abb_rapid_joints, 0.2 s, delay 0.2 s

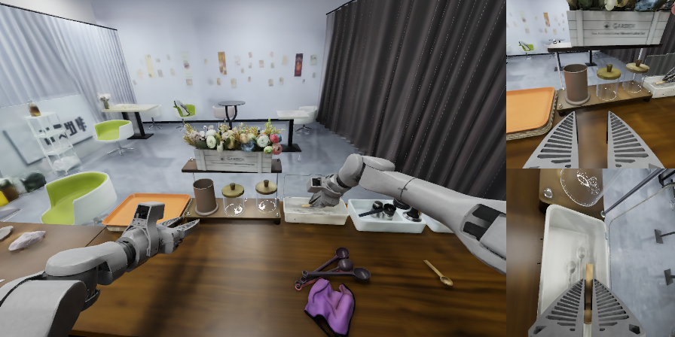R joints 7 -42 -60 -71 -9 -20 50, 776 -225 53, 53 22 -82, 84 -10 53, 11. L joints 67 13 -16 -149 -11 68 -21, 558 240 161, 87 -23 -44, -26 -97 0, 52. Base. Camera 54 22 609, 89 1 -46, 0 -100 -2
T_ROB_R: MoveAbsJ [7.1,-41.9,-60.4,-70.9,-9.4,-19.9,49.7], vmax, fine, tool0;
T_ROB_R: g_MoveTo 10.5;
T_ROB_L: MoveAbsJ [67.4,13.2,-16.3,-148.6,-10.9,67.6,-21.4], vmax, fine, tool0;
T_ROB_L: g_MoveTo 51.9;
Set_base [0.0,0.0,0.0];

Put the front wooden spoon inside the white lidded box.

T_ROB_R: MoveAbsJ [6.9,-41.5,-60.6,-70.0,-9.4,-19.4,49.3], vmax, fine, tool0;
T_ROB_R: g_MoveTo 4.6;
T_ROB_L: g_MoveTo 52.4;
